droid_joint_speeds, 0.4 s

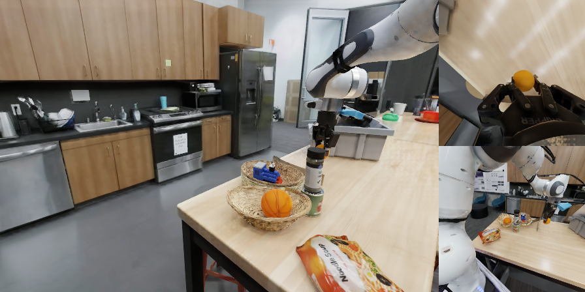R joints -11 19 -13 -101 8 120 -97, 594 -239 112, 0 2 -100, -94 34 1, 51. Camera 71 502 400, 84 -44 -31, -47 -88 0

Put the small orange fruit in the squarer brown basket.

[0.25, -0.25, 0.23, -0.23, -0.11, 0.00, 0.27, 0.88]
